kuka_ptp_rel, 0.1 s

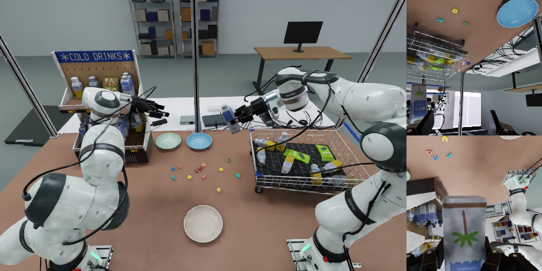R joints 8 -14 9 -126 71 109 84, 439 -158 468, -8 89 -44, -99 -1 17, 53. L joints 57 -56 -57 -133 -110 95 -90, 492 162 493, 36 -82 -45, 92 40 -1, 76. Camera -361 8 996, 79 -3 -61, -4 -100 0

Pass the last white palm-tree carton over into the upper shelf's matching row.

R: PTP_REL {A1 1.45, A2 2.33, A3 0.91, A4 0.12, A5 7.08, A6 1.27, A7 -6.03}
R: GRIP(14.8)
L: PTP_REL {A1 1.65, A2 2.24, A3 -2.53, A4 4.22, A5 0.03, A6 -1.52, A7 0.67}
L: GRIP(76.0)
